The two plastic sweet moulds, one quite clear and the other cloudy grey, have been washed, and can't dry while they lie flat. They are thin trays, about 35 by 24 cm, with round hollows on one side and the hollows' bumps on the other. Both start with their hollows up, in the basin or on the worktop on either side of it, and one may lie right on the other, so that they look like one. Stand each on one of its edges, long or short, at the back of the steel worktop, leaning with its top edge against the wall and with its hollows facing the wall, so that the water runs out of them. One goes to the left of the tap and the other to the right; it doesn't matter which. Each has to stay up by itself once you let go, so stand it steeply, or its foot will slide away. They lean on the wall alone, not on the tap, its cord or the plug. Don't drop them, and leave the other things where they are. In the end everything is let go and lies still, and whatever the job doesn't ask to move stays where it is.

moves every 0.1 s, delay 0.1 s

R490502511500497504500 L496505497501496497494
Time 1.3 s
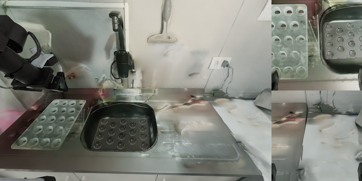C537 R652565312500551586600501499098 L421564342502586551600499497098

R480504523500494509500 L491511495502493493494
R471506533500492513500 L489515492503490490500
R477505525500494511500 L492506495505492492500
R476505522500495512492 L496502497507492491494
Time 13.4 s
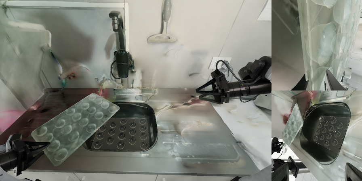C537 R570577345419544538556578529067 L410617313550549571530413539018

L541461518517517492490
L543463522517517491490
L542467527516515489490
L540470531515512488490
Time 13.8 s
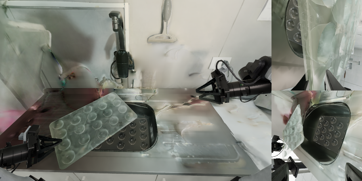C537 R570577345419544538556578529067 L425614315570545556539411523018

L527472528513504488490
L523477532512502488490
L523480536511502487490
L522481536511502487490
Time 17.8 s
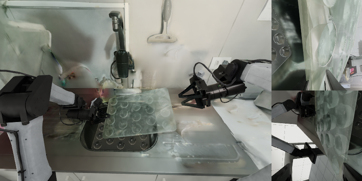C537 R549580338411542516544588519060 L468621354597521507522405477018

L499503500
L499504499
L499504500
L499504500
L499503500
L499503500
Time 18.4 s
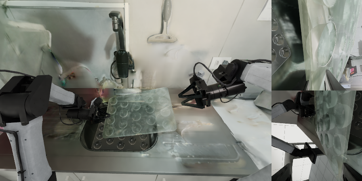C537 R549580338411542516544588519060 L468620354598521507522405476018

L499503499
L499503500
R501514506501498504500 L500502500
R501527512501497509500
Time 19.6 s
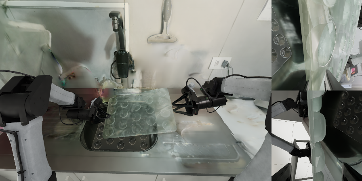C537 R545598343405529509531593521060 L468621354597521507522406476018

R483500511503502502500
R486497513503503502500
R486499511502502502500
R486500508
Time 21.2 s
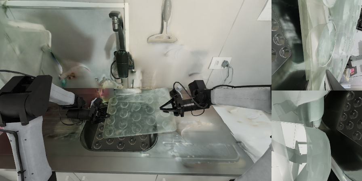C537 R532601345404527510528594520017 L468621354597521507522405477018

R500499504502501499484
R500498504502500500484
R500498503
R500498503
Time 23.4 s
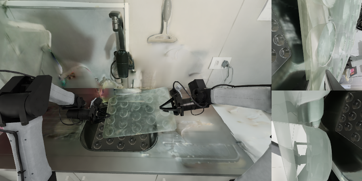C537 R532601346405528511529593521017 L468621355598521508522405476018

L500501499499501501516
R500503495 L500500500497500500500
R500505493495500500490 L500499501496499499500
R501505493495500500490 L500499502497499499500
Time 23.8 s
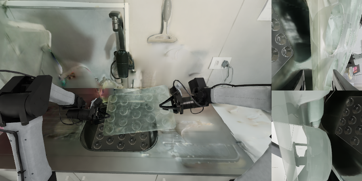C537 R532600348404527512529592525017 L468621354597523506523406474035

R501505493496500500490 L494497502497499499508
R501505493496500500490 L488496501497499499508
R507495485494504499490 L483496500498499499508
R514484478492509498490 L481499497
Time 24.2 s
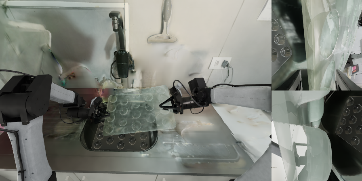C537 R532600347404527512529593524017 L468620355597522506523406474043

R520471473492513497490 L480500495
R525461476495516496490 L480499495
R527463478494518495490 L480499495
R525475480491518494490 L481499494
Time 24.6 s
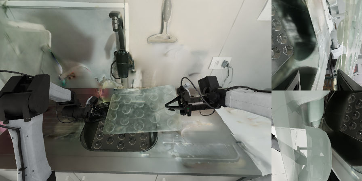C537 R537590339406527520530594516017 L462619355597522507523406474046

R528479479487521493490 L476488492492495503500
R531478478485524493490 L470478491487490506500
R534475479485526492490 L466470491483485509505
R534472480486527492490 L467463489482482510505
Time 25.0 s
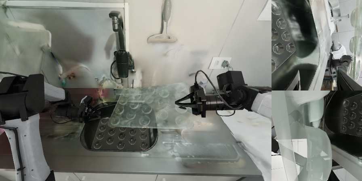C537 R544581332412532534535594501017 L454616355596525511527406480047

R533471485487526492490 L472466489480480508500
R533473488487527492490 L475474490479478507500
R533478491487527492490 L477480493480476506500
R533481492487527491490 L477481495481475505500
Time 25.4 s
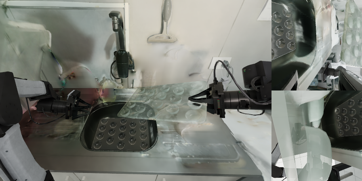C537 R553571327423540549536591482017 L444604352590537524538407500050

R533484495487528491490 L478481497484474503500
R534485498488528491490 L478481498485472502500
R535488502489529491490 L479483498487471501505
R536489505489529490490 L479482499489471500505
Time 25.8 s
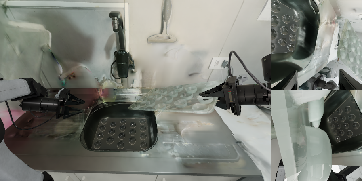C537 R560565325437551559534586462017 L438598349581545539539411523051

R537492509489529490490 L479482500491470498500
R539495514489530490490 L478483501492470497500
R540499518489530490490 L478483501494469495500
R540501521490531490490 L478482502495469495500
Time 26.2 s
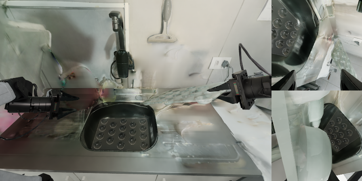C537 R568563327454561564527579444017 L433592346569549554529414542055

R541501525491531489490 L478482502497469494500
R540501527491530488490 L477481502499469493500
R540501530493529488490 L477483502501471492500
R539502529494527488490 L477484502502473492500
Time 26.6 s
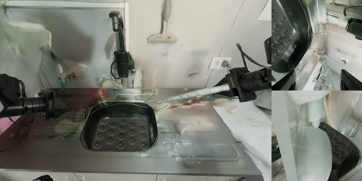C537 R575565334473572563516568429017 L429587343555548568510415552055

R535500524496524489490 L480486504503477493500
R532497522499521489490 L481487504504481495500
R528494519501518490490 L483489505505484497500
R525492517502515490490 L484490505506486498500
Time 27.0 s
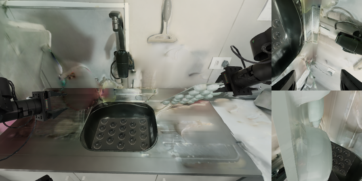C537 R581569341486580559505560420017 L426584341545546577493416554055

R523491517503513490490 L486490504506488499500
R522490516504511490490 L486490504506490500500
R521490515504511490490 L486490505507490501500
R520488515504510490490 L487491505507491501500
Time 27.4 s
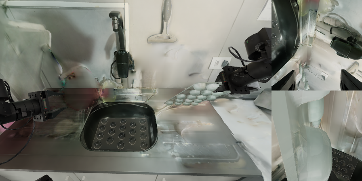C537 R584571343492582556500556417017 L424583340541544580485417553055

R520488515504510490490 L487491504507491501500
R519488514505509491490 L487490504507492502500
R518488510505508491490 L488491505506493503500
R516487509505507491490 L489492505506494503500
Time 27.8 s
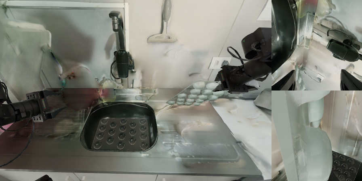C537 R585572346495583555497555416017 L424582340538542582480417552055

R515486508506506491490 L489493506506495504500
R515487508506506491490 L490493506506496504500
R514487507506505491490 L490493505507496504500
R514487508506505491490 L491493505506496504500
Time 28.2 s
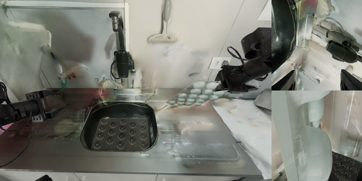C537 R585572346496583555496555416017 L423582340537542582479417552055

R513487507506505492490 L493492505506497504500
R512489506505504494490 L495492505505499504500
R509493504503503495490 L497495503503500502500
R506496501502502497490 L499498502
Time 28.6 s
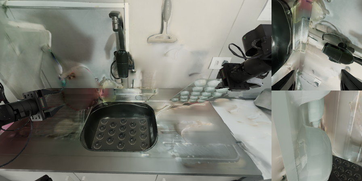C537 R588569348502581558497558419017 L421581341533539586480414547055

R503498500
hold
hold
hold
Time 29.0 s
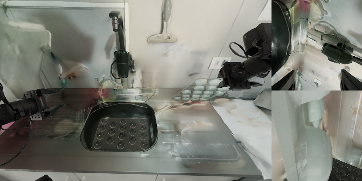C537 R589569348505581559497559419017 L421580341533539586481414546055

hold
hold
hold
hold
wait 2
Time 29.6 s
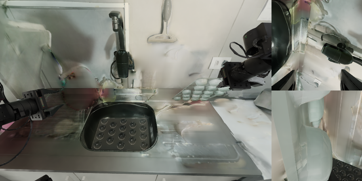C537 R589568348505580559497559420017 L420580341533539586480414547055

hold
R499502499
R499503500
R497512511495499501490
R496521522491499501490
R495526529489499501490
R497527529488500501490
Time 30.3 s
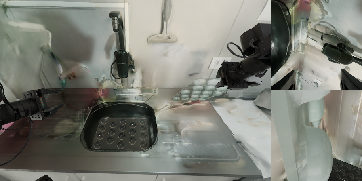C537 R588571351504582557497557418017 L420580341533539586480414547055

R500524523489501500490
R502516515491501499490
R503513509492501499490
R502514502492501499490
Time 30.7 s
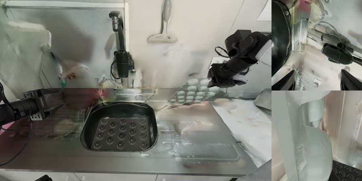C537 R587576360502585552497552415017 L420580341533539586480414547055

R502515498492501499490
R502515497492501499514
R502515497492501499514
R502515497492501499510
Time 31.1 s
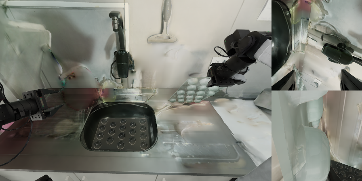C537 R587576360503586552497552414024 L420581341533539586480414547055

R502515498492501499500
R502515498492501499500
R502512497493500499500
R504492509501501499516
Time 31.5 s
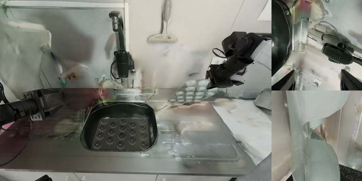C537 R588578360503588548497548412029 L421581341533539586480414547055

R505473522508500500516
R504465531516500500527
R503467530521500500519
R502470530525500501525
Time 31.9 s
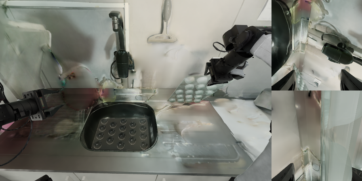C537 R589573366505584554497554416058 L421581341533539586480414547055

R502465536529500501516
R501458539533500501521
R500451543536499501513
R499452546536499501513
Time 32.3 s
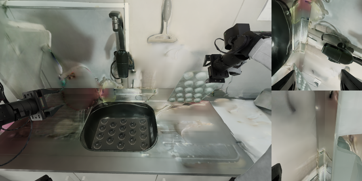C537 R590569376506572569497569428088 L421581341533539586480414547055

R499452549535498500506
R499457551532498500500
R498464553528498500500
R497477552521498501500
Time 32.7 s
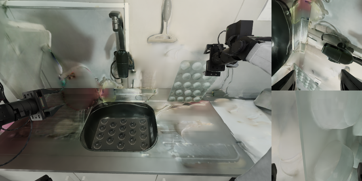C537 R591560389508552585496586449097 L421581341533539586480414547055

R497484548515497501500
R497479541513497501500
R497473534513497500500
R496474528511497500500
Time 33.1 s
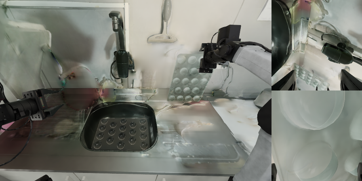C537 R591562402508546589496589455097 L421580341533539586480414547055

R496479519509497500500
R496485517507497500500
R496489515506497500500
R496489516506497500500
